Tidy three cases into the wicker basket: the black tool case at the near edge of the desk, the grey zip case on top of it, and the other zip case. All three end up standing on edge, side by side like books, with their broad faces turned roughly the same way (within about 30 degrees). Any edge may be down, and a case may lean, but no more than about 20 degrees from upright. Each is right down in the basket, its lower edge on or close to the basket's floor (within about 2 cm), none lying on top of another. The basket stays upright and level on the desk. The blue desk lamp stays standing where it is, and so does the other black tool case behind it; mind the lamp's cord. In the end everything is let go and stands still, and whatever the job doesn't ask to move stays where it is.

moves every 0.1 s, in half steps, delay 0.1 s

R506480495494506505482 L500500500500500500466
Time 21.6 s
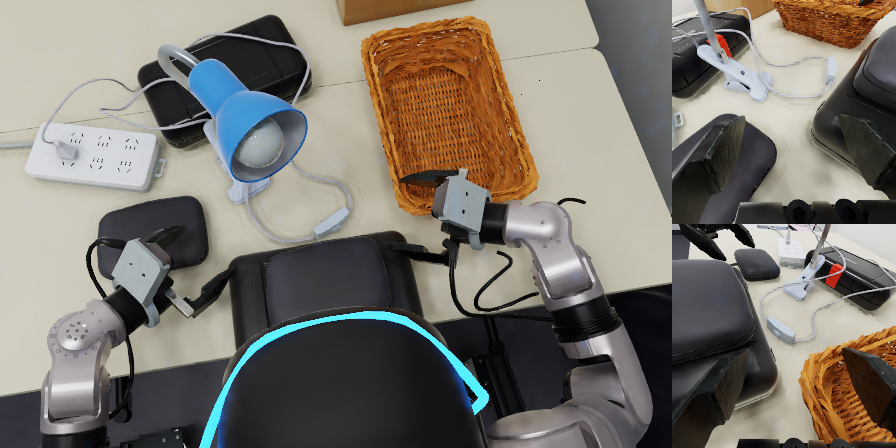C571 R518650308412538527521482596082e571635251 L456654298555540573579504438082e438636218

R513462489487510509482 L500500500500500500466
R520456477475516517490 L502498490500510500480
R522456473472520525500 L506496481501522497500
R522456473475524530500 L509496469500534496500
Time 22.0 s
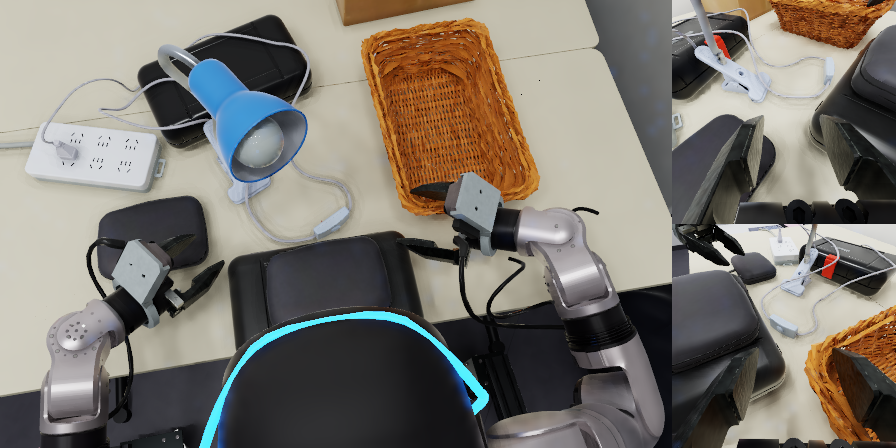C571 R523648305413538531533500594065e573634247 L457654297559540570575503434049e437635218

R523456475478524531500 L510494462500542496500
R525464474476524532500 L514492457500546496500
R527470473474522533500 L521490456502548495500
R529478472472522534500 L527494455501550493500
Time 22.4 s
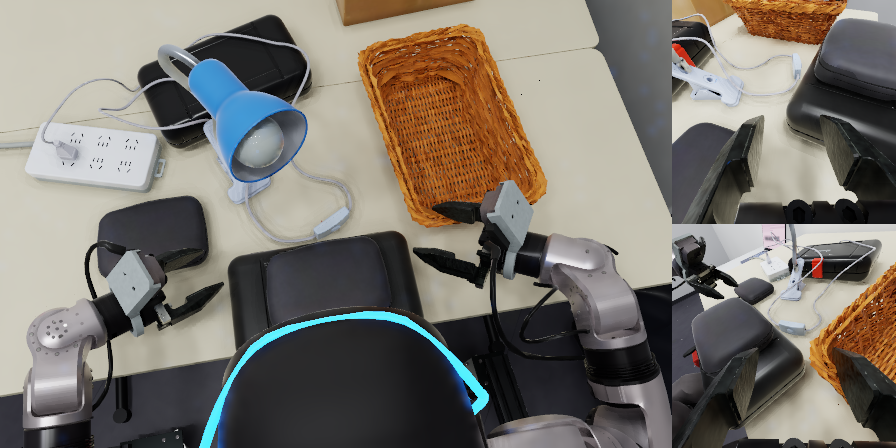C571 R528645300413529539546524586065e574634238 L460654290576539552555502417049e435633220

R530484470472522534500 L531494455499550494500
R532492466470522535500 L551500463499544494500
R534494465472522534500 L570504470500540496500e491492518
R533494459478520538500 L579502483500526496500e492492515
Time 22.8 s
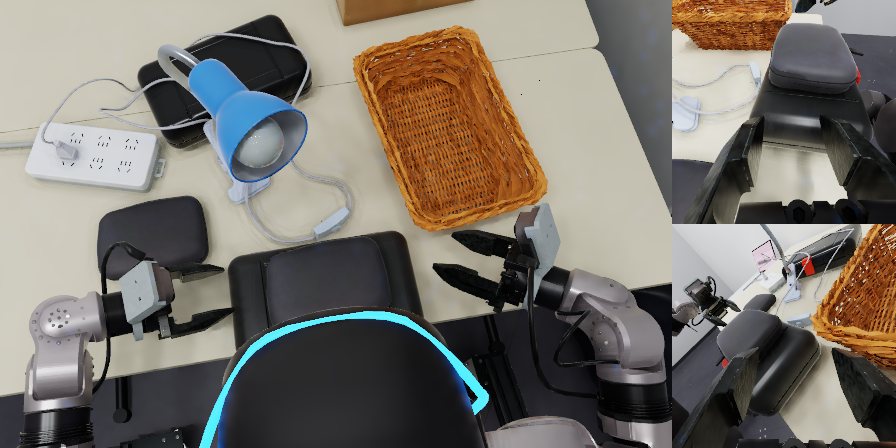C571 R534647292414523546550552569064e573635228 L469654284589536529530501405049e434633223

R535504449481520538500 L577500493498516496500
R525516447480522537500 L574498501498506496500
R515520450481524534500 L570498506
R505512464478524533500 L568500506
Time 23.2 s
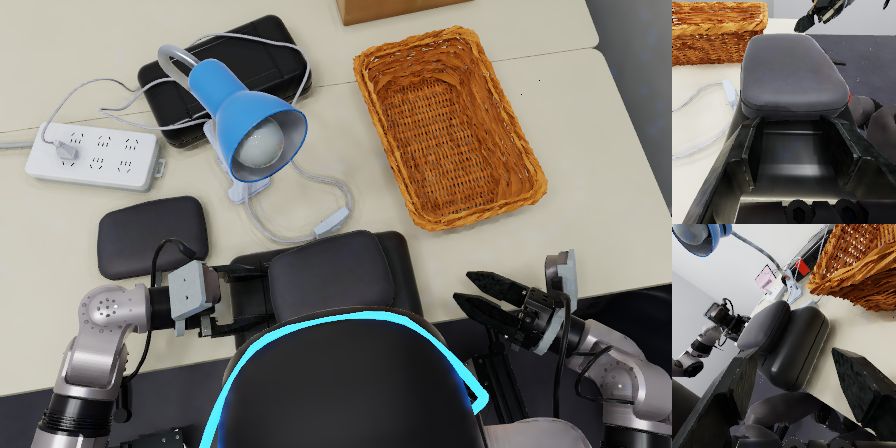C571 R539652282417513554545573551064e569635217 L482654284591535523524500403049e434634226

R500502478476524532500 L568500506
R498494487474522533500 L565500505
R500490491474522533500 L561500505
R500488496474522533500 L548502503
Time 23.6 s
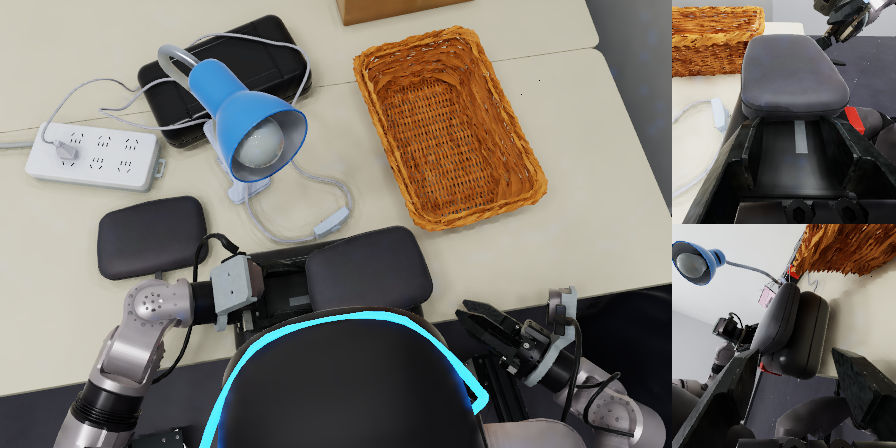C571 R538654277423509563535589530064e563635211 L493654286591535523525500403049e437636229

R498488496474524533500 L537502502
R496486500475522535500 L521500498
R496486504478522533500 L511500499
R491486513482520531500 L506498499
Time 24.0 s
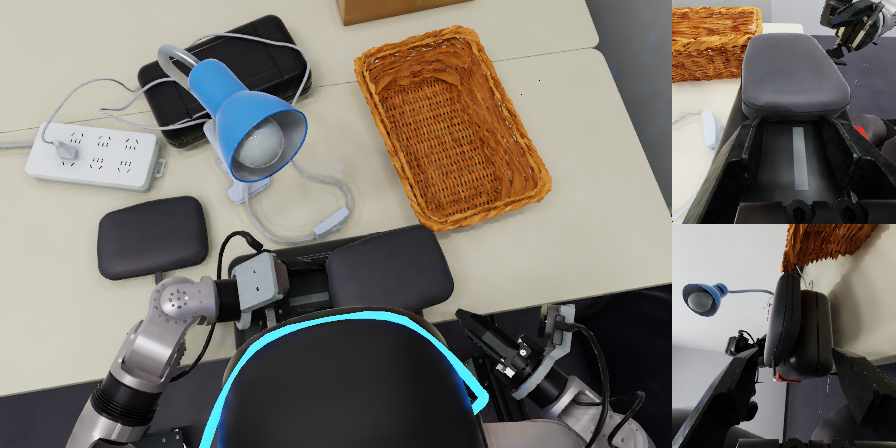C571 R536655276430507571517598507064e559636208 L498654286591536523524500403049e438638231

R488488517485518528500 L504498500
R475488530488512521500
R468488543495510516500
R470486544500508509500
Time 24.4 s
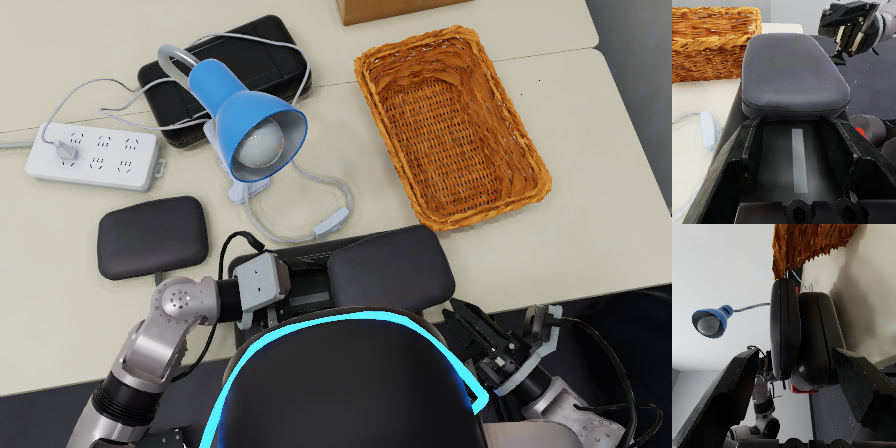C571 R532655280434507574507600498064e556638209 L498654286591536522524500403049e439638232

R474486538503506505500
R487488522
R495488512504504503500
R501488506
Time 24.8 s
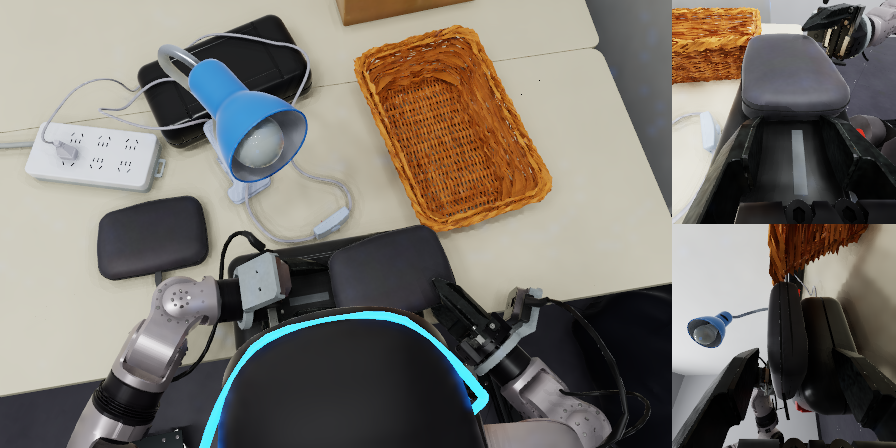C571 R529655284434506575507600497064e554640211 L498654286591535522524500403049e439638232

R501486506504504503500
R501486506504504503500
R501486506504504504500
R502490504
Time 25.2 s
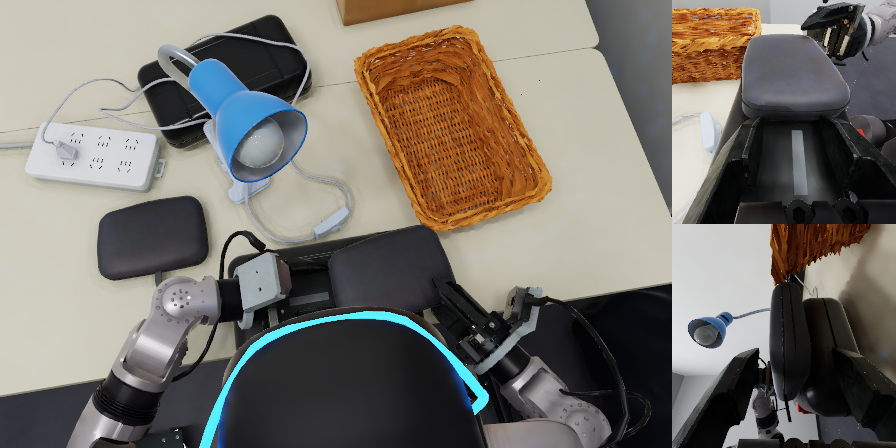C571 R529654284435506576506600498064e554640211 L498654286591535522524500403049e439638232

R501494502
R501496502
hold
hold
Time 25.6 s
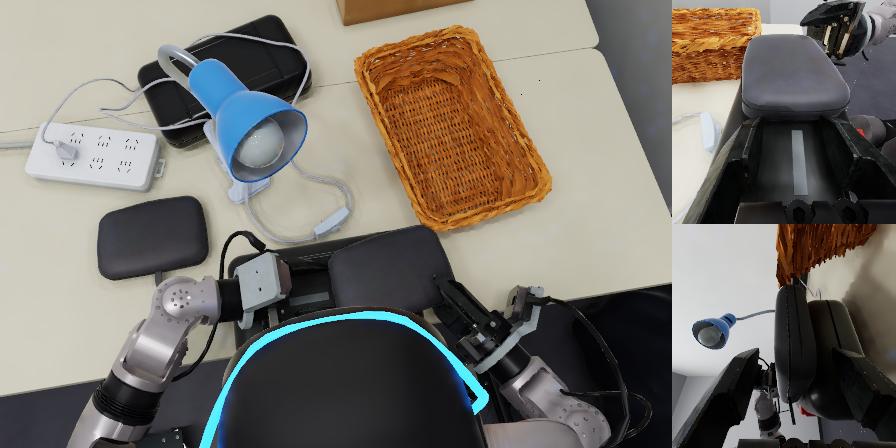C571 R529653284435504576505600499064e554640211 L498654286591535522524500403049e439638232

hold
R500500500500500500460
R500500500500500500460
R500500500500500500460
R500502500499500498469
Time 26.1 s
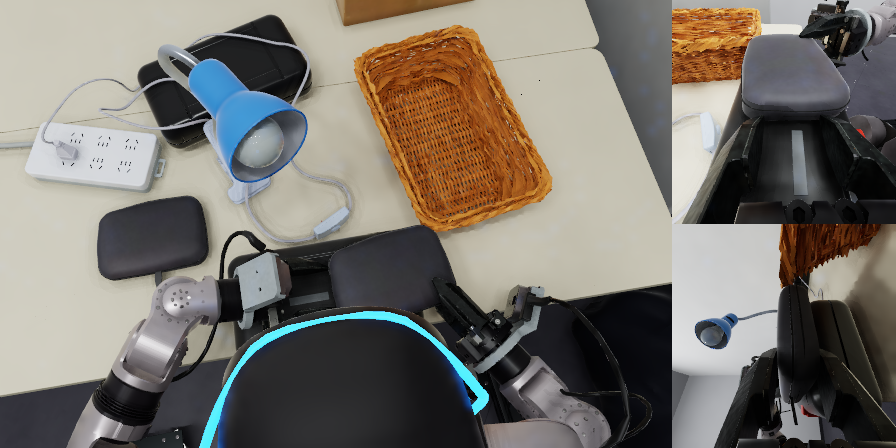C571 R529653284435504576505600499028e554640211 L498654286591535522524500403049e439638232

R500502500499500498473
R500502500499500498473
R500502500500500500473
R496500506 L493500499
R493498513 L487500497
R487498520 L483498497
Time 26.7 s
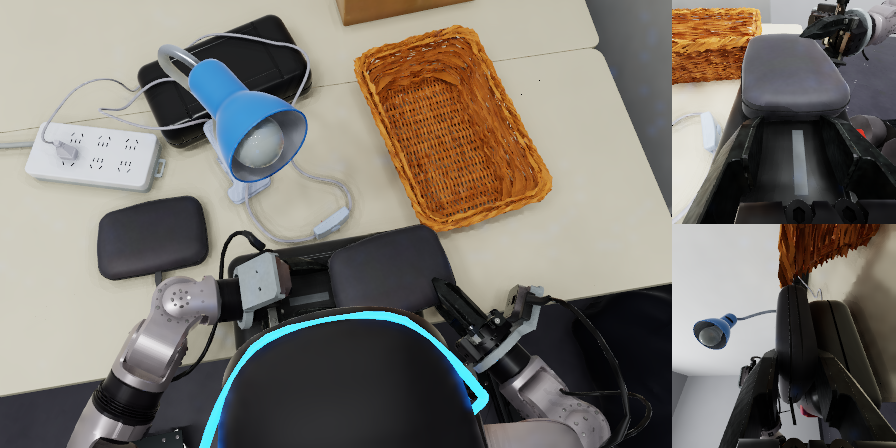C571 R528653285435504576505600499028e554641212 L498654286591535523524500403049e438638231

R486496525 L479500495
R488496521 L483500497
R491496518 L490500498
R494496510 L496500500
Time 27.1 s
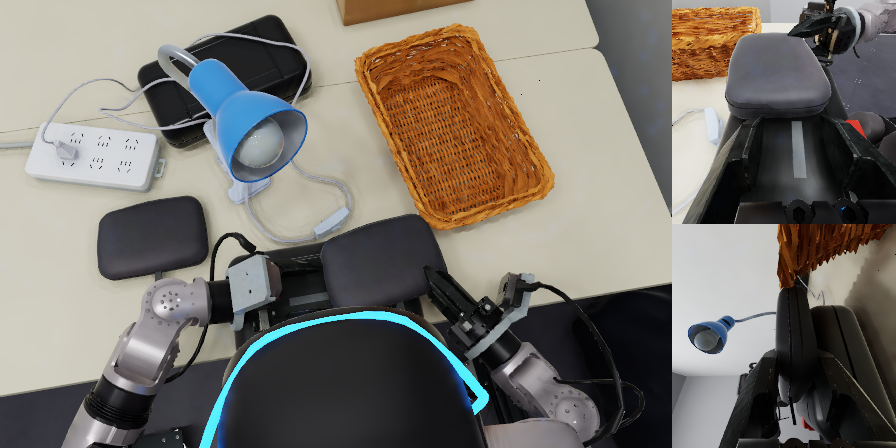C571 R526653289435505576505600498028e553642214 L495653286591535523524501403049e438637230

R498498505 L496500500
L496500500
L496500500
hold
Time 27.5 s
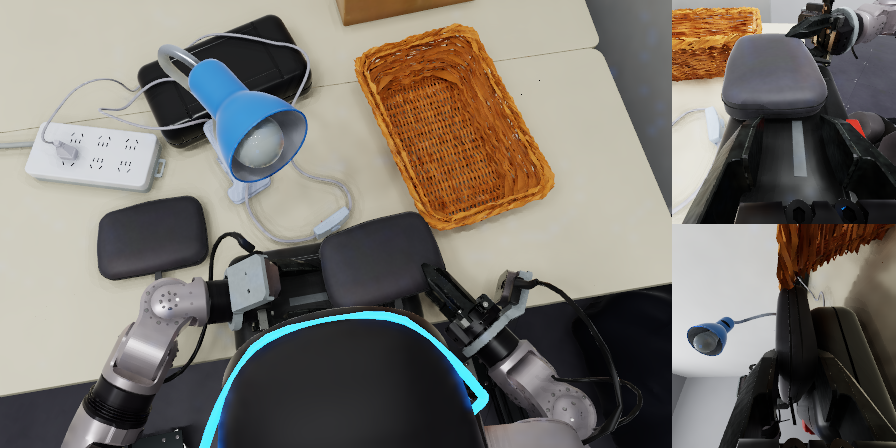C571 R526653289435505576505600498028e553643214 L495653286591535523524500403049e438637230

hold
hold
hold
R503476501511500495490 L499500498500502500533
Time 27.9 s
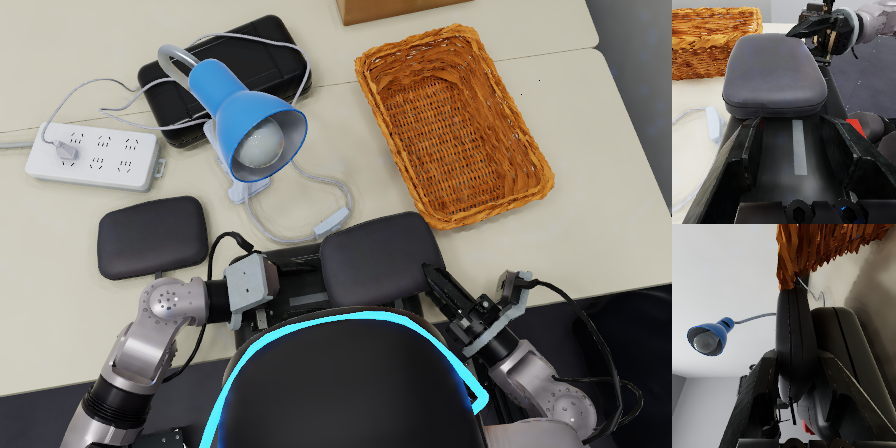C571 R526653289436505576505600498028e553643214 L495653286591535523524500403049e437637230

R507452501520502490490 L499502498500500500533
R516432510537504488490 L500502500500500500520
R525428519545506487490
R532436529547510483490
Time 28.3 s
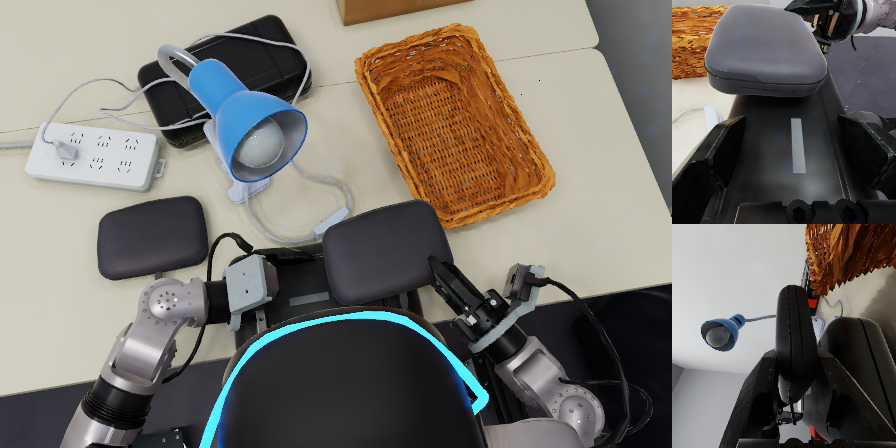C571 R528643291437495578510598515028e554643215 L495654285591535522524500403081e437637230

R536440536548512480490
R543442550544514476490 L521500512
R549444563540514469490 L540500522497500499500
R557446579528514462490 L560506535490498498500
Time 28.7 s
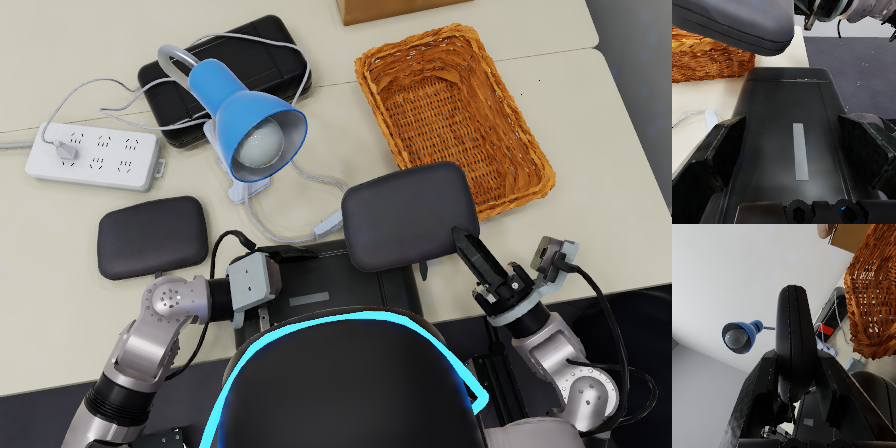C571 R534632300440480577524588541028e558644224 L498652287592534522523500403081e439638234

R563450591518516455490 L568512542486498498500
R564454593505514451490e562468601 L563516554475498504500
R562458590497514453490e556452599 L553520561467500510500
R556464582490512453490 L534528550457496517500
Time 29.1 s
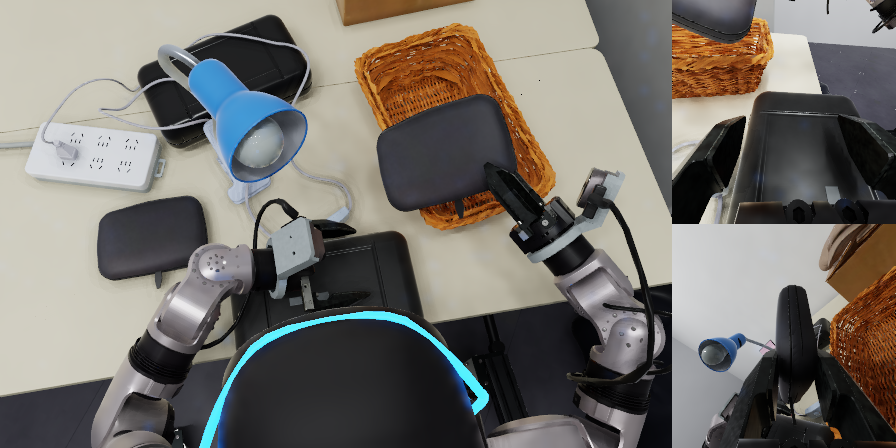C571 R544623316440493580551573545028e569639240 L510653298591536519524491403081e447639247

R552470577488512454490 L520532535451492522500
R545472569490510453490 L507530519448488526500
R543476564492512453490 L505528511449486528500
R542478557495514449490 L507524492461488521500
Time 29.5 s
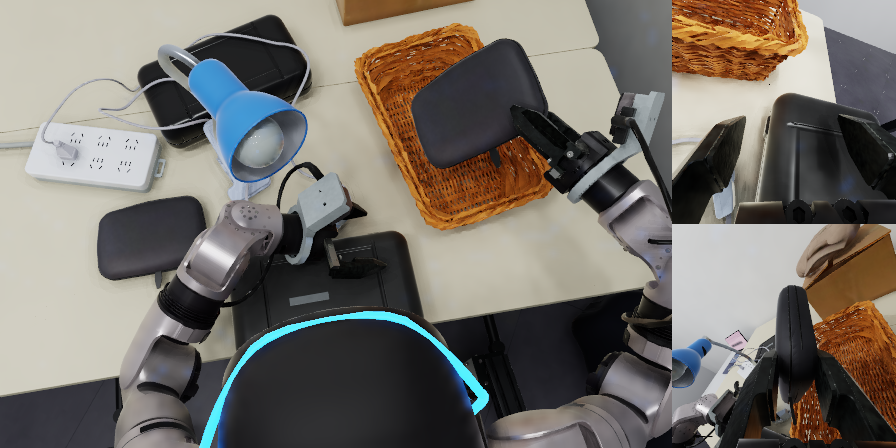C571 R551617329444514582573557539028e576627254 L512658303584553513533469411081e453635258

R538478550497516450490 L509518478472492516500
R534482541501516453490e502450535 L517506467487496509500
R533482535504516453490 L526498462495498503500
R529486526506514459490 L531496460
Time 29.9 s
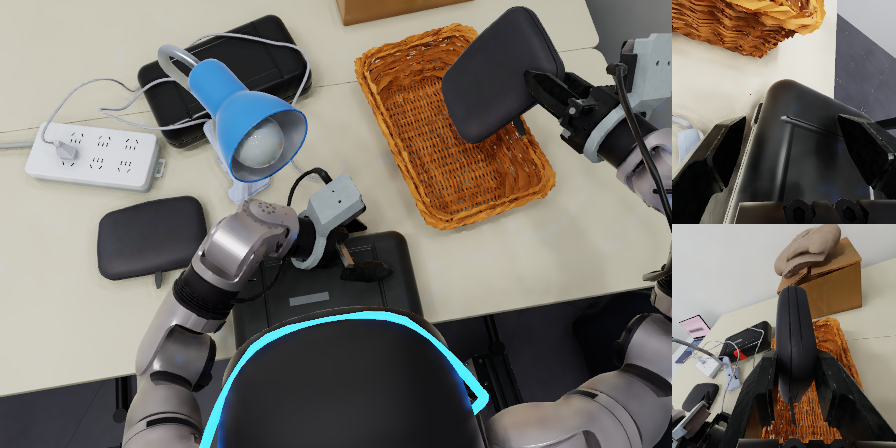C571 R554613336455529584587534535028e578617260 L514661298579560510540461417081e457636260

R529488522506514463490 L533494459
R521496516507510474490 L530494461
R518496513510508479490 L525494470
R515492508510506488490 L515496481
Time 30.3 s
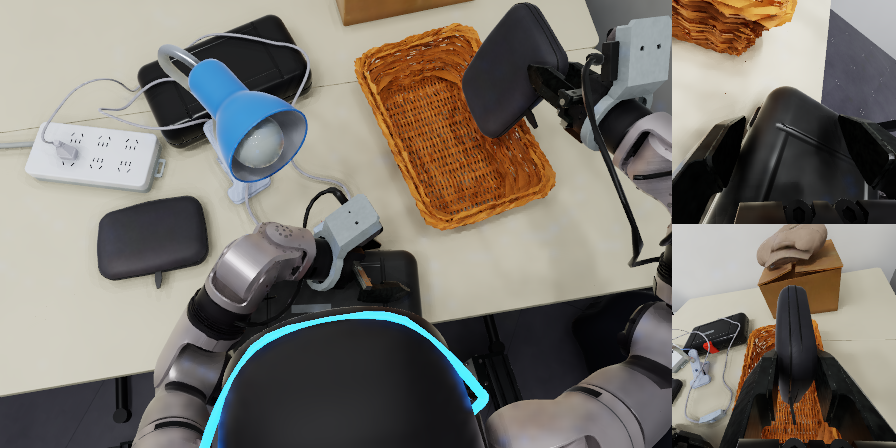C571 R556616338464536586593518532028e578614262 L518661292579561511541461417081e460639257

R514484506508506494490 L510496488
R512480505508504498490 L505496493
R512480505506504499490 L505498493
R512478505506504499490 L505498493
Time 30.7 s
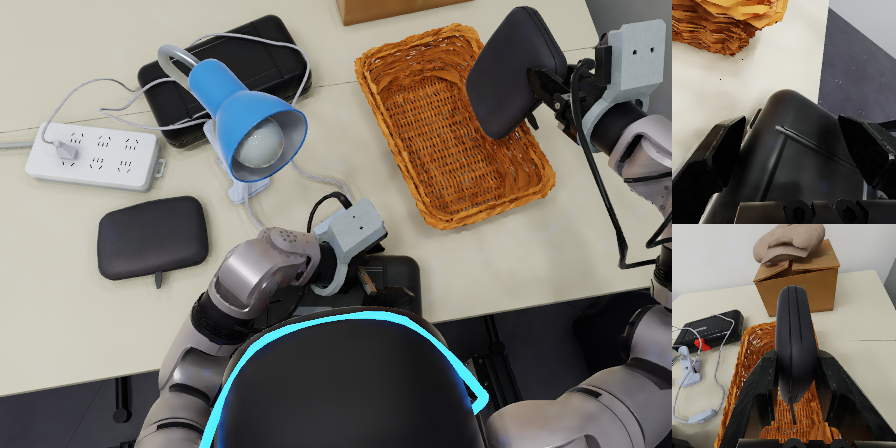C571 R557616338465536586594516531028e578615261 L518661291579560511540461417081e461640257

R512478505506504499490 L505498493
R513484503504504500490 L505498493
R510488502 L504498496
R505490502 L504498496
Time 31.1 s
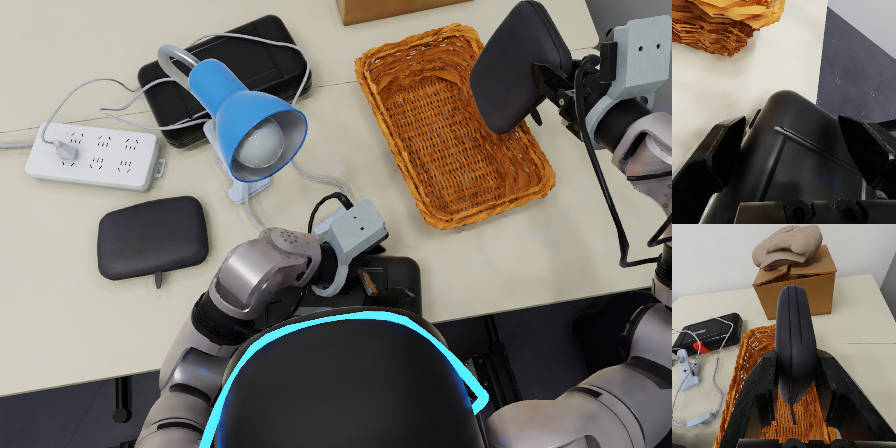C571 R558614339466534588594515531028e578614262 L519660291579560510540461417081e461640257

R503496501 L504500498
hold
hold
hold
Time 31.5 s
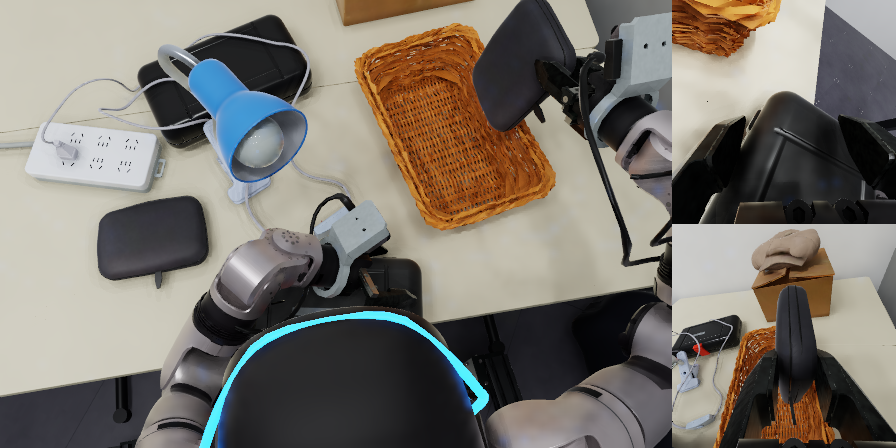C571 R558614339466534588594515530028e578615261 L519660290580560509539461417081e459639256

hold
R501520502497500499490 L491488504509504496500
R503542505495498498490 L484476508518508491500
R504564509490496498490 L460468504533508486500
R505580511487496500490 L443468502543506483500
R508580512487496500490 L415472491547502486500
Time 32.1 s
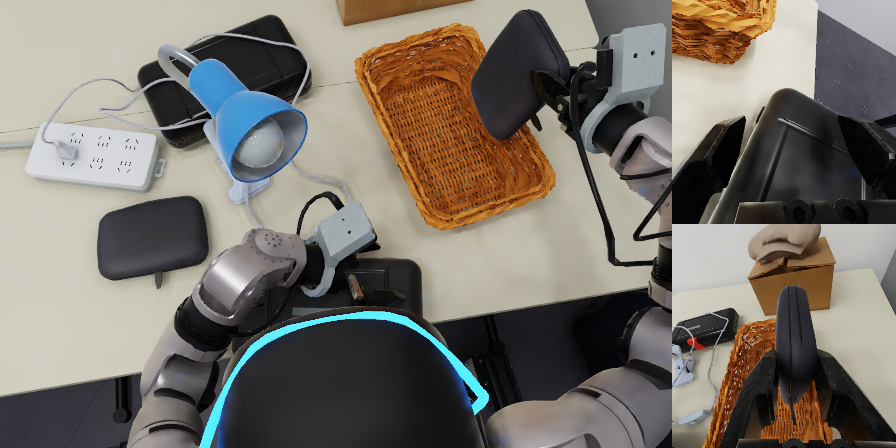C571 R560624340465539585594516531028e577616261 L511657290584552514532472410081e450639249

R507574510489498501490 L401468489552496488500
R506564508493498499490 L386472487546488493500
R504556504 L381470490541482497500
R502542504498498501490 L376474497533474504500
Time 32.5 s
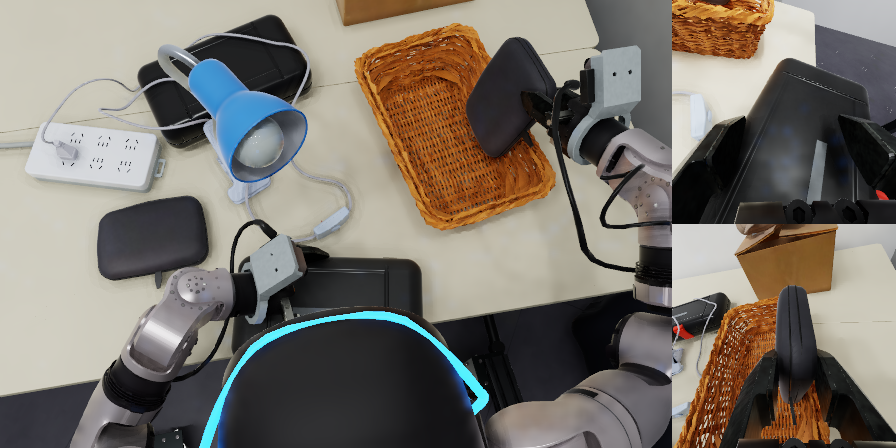C571 R561633341464543583593517531028e577619261 L494655286585544527536486408081e439637233

R501536502 L370478504526468507500
R503524501 L367482519519464511500
R503514501 L363488530512462512500
R501508502 L364494541506458513500
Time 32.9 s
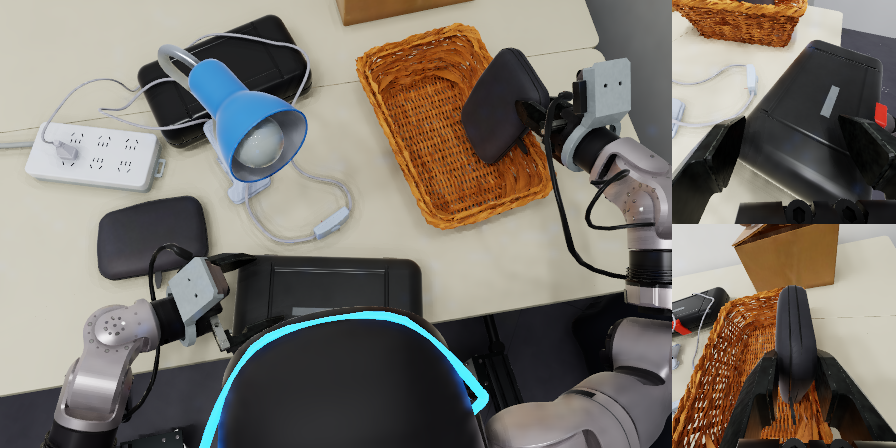C571 R561637341463542583593519533028e576620260 L469653288575544550557497418081e434633220

R500508500 L363500548502456513500
R500506500 L367504555499456512500
R498504501 L367508560496456511500
R500504500 L369512565493456513500
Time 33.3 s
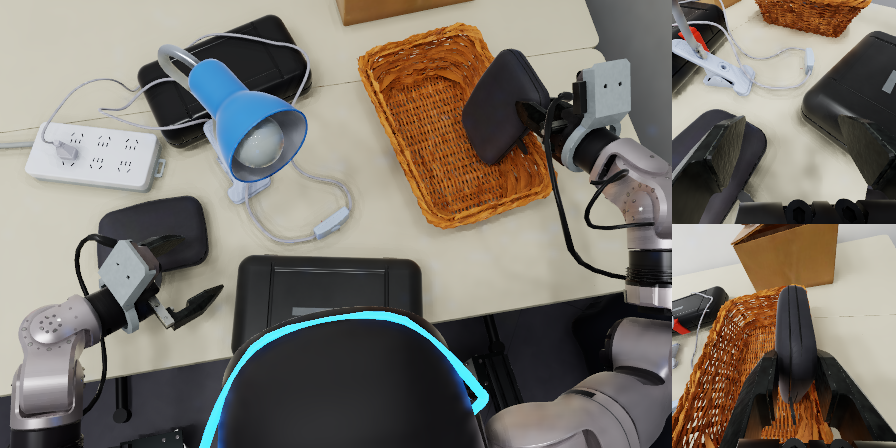C571 R561637341463542583593518532028e576620261 L451653296561547564573498431081e433631222

L370514567491456513500
L384518560490460512500
L394520553489464510500
L414516538491472509500
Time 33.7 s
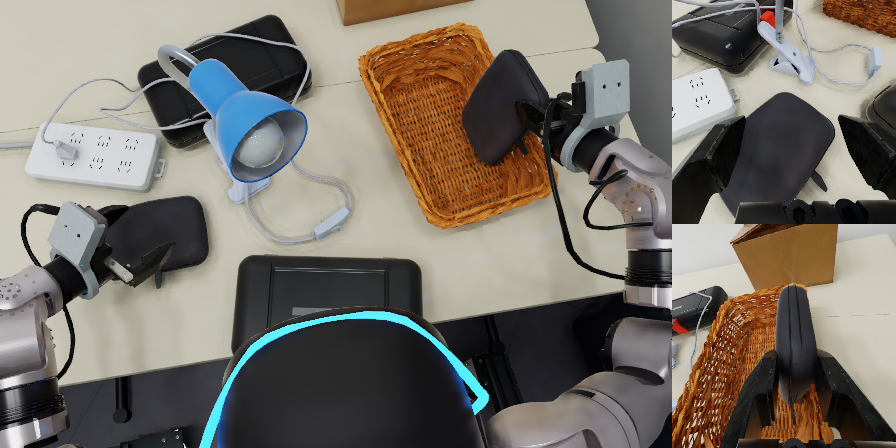C571 R561638341463543583593518532028e576621261 L432655308545551573586498449081e431629230

L429512528492476511500
L453508512496484509500
L469502504497492508500
L478498500499496507500
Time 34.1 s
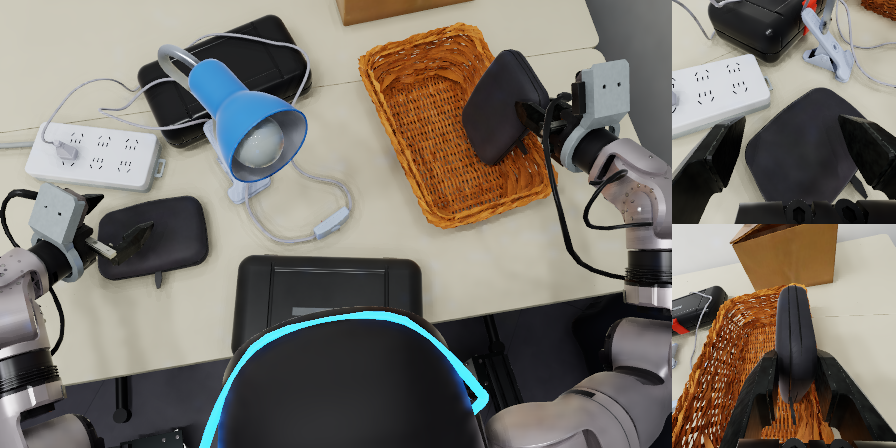C571 R561638341463543583593518532028e576621261 L426658311538555575590498456081e431628236

L482492500501496506500
L482490500501496506500
L482490500503496505500
L487492500503496505500
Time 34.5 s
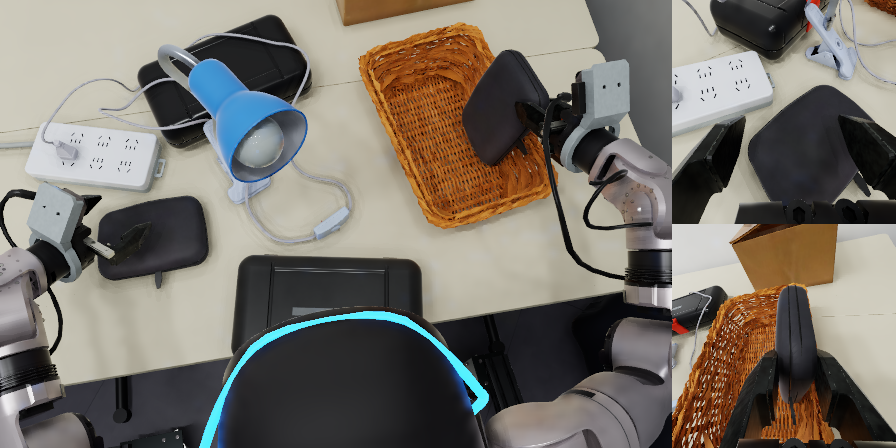C571 R561638341463543583593518532028e576621261 L425657311537556575590499457081e431628236

L489494501
L495498498
hold
hold
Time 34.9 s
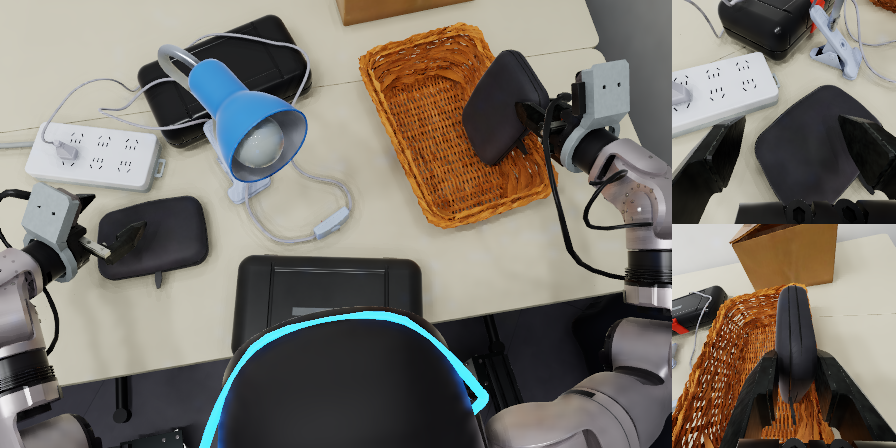C571 R561638341463543583593518532027e576621260 L423657311535555576591500458081e431627236

hold
hold
R498500501500500500540
R498500501500500500540
R497500499498500501540
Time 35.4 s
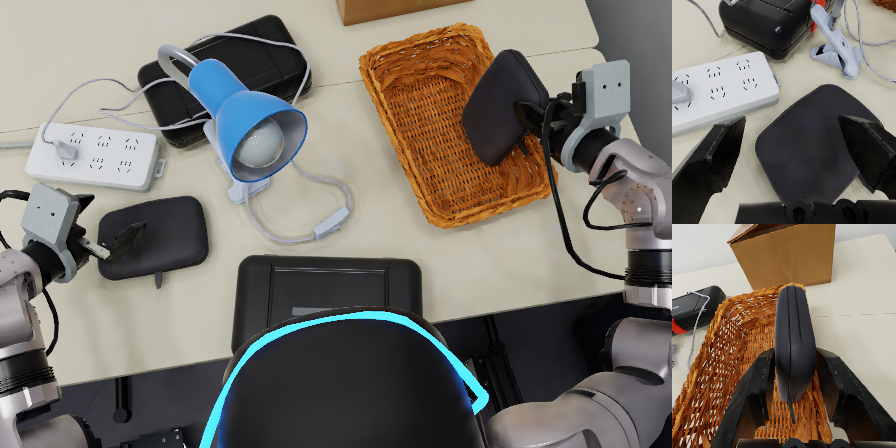C571 R562638341465543583593517531054e576621261 L423657311535555576591501458081e431627235

R496500500498498501528
R496500500498498501513
R497498499501500502505
hold
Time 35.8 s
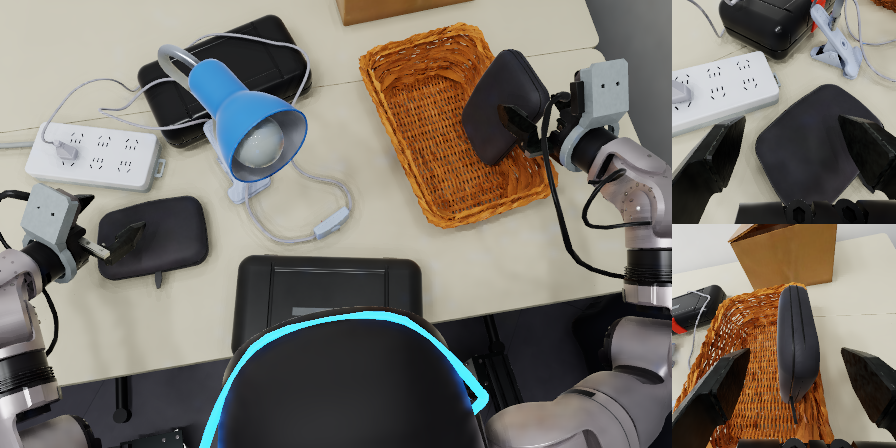C571 R561638341464544582593518532081e576621261 L423657311535555576591501458081e431627235

hold
R498496501
R510484475
R522470449
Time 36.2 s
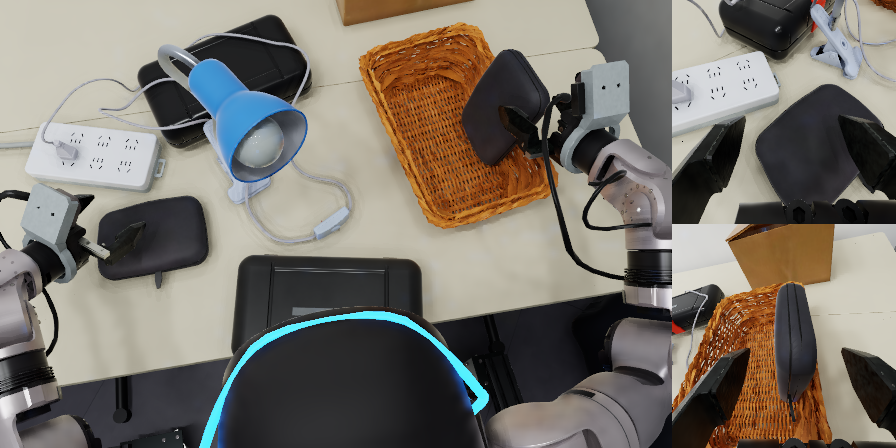C571 R562638340465544583594518530081e578621257 L423657311535555576591501458081e431627235

R526468413505500497500
R523464397516502496500
R502490392528506493500
R486508400538510490500
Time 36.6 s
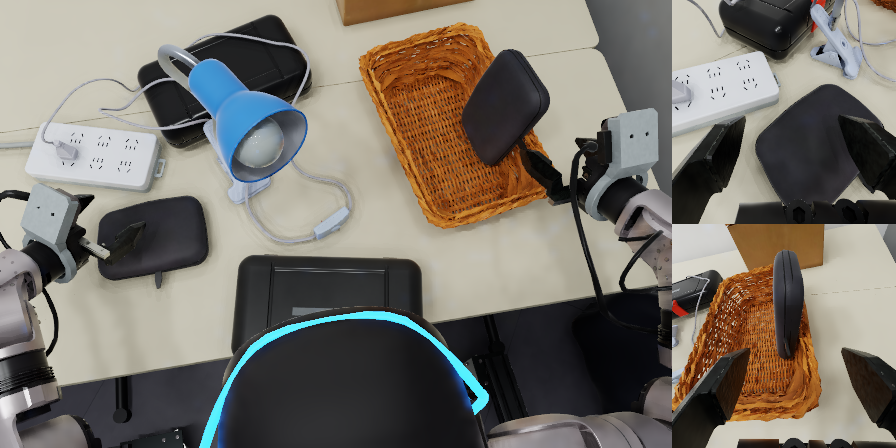C571 R567639321468543584595516528081e580623240 L423657311535555576591501458081e431627235

R475524401539510485500
R472528400537510480500
R462546423532510479500
R452568444530510480500
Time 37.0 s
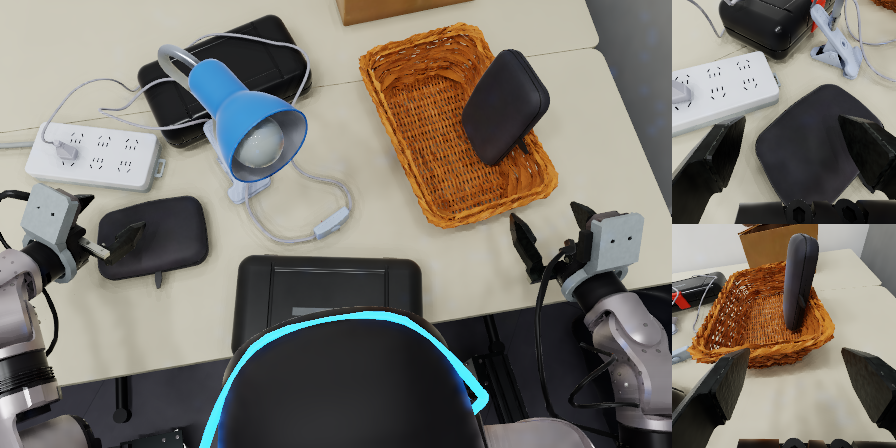C571 R563647303479527594598505521081e571633219 L423657311535555576591501458081e431627235

R443554488520504486500
R438536515506498490500
R445518525497496495500
R458518519495498498500
